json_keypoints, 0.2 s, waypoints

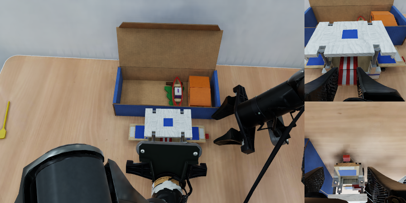R 301 -114 62, -1 59 -81, -100 -1 1, 63. L 246 10 54, 85 3 -53, 3 -100 -1, 27. Camera -30 23 655, 56 4 -83, 7 -100 0
{"right": {"points": [302.7, -184.7, 158.3, 342.7, -113.5, 61.0, 259.4, -114.1, 62.0]}, "left": {"points": [143.9, 6.8, 117.0, 246.6, -13.1, 53.7, 245.1, 33.8, 54.0]}}

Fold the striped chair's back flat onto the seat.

{"right": {"points": [302.6, -184.5, 158.4, 342.8, -113.4, 61.0, 259.3, -114.0, 61.9]}, "left": {"points": [158.5, 4.3, 114.0, 260.9, -2.8, 51.0, 260.3, 17.2, 50.9]}}
